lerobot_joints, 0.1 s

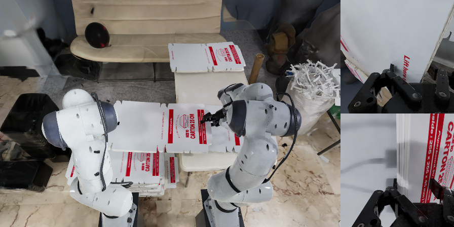R joints -5 12 -7 -139 56 129 -54, 457 -243 84, 4 63 -77, 6 77 64, 67. L joints -22 16 45 -142 -79 123 79, 472 333 84, 36 -60 -72, 4 78 -63, 69. Camera -181 16 1152, 56 -3 -82, -4 -100 1
{"right_j1.pos": -4.9, "right_j2.pos": 12.2, "right_j3.pos": -6.7, "right_j4.pos": -139.1, "right_j5.pos": 55.8, "right_j6.pos": 128.9, "right_j7.pos": -54.1, "right_grip.pos": 76, "left_j1.pos": -22.1, "left_j2.pos": 16.1, "left_j3.pos": 45.3, "left_j4.pos": -141.8, "left_j5.pos": -79.3, "left_j6.pos": 123.1, "left_j7.pos": 79.4, "left_grip.pos": 78}

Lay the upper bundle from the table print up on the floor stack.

{"right_j1.pos": -2.4, "right_j2.pos": 9.7, "right_j3.pos": -4.4, "right_j4.pos": -141.3, "right_j5.pos": 58.8, "right_j6.pos": 130.8, "right_j7.pos": -52.4, "right_grip.pos": 31, "left_j1.pos": -19.0, "left_j2.pos": 16.4, "left_j3.pos": 46.9, "left_j4.pos": -140.2, "left_j5.pos": -76.0, "left_j6.pos": 119.4, "left_j7.pos": 80.1, "left_grip.pos": 32}
